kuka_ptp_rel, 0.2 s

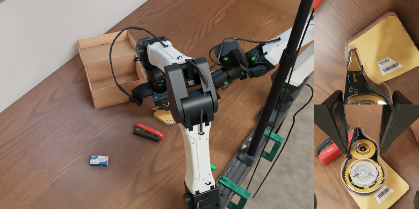R joints 36 66 17 18 -13 -7, 240 -34 109, 55 67 -50, 77 -64 0, 75. L joints -35 115 90 -68 13 -82, 287 25 89, -15 -15 -98, 77 -64 -2, 39. Camera -117 601 956, 38 -50 -78, -80 -61 0

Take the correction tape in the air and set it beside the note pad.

R: PTP_REL {A1 1.12, A2 9.26, A3 2.10, A4 6.60, A5 0.31, A6 0.15}
R: GRIP(74.2)
L: GRIP(0.0)
